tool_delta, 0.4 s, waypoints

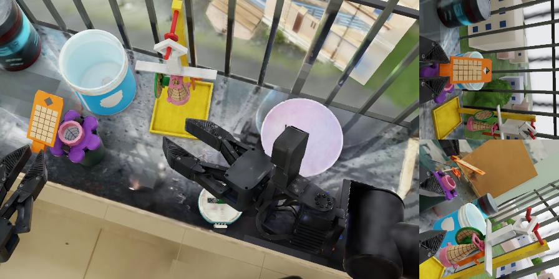R -50 717 223, -79 21 58, 61 42 68, 51. L -277 709 184, 29 31 90, 95 5 -32, 19. Camera 891, 0 96 29, 100 0 0

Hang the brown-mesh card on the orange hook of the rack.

R517471506512491525501 L517564531477524501481
